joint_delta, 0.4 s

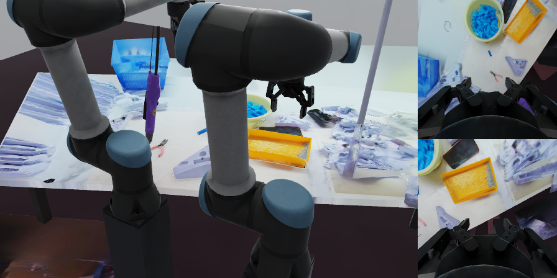R joints -178 -101 116 -100 -91 7, 375 -90 234, -8 -3 -100, -8 -100 4, 85. L joints -184 -100 98 -88 -89 37, 427 335 362, 2 1 -100, -65 -76 -2, 85. Camera -682 -410 794, 74 42 -52, 49 -87 0

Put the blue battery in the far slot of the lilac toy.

R699707396425476309500 L668601401500498668500
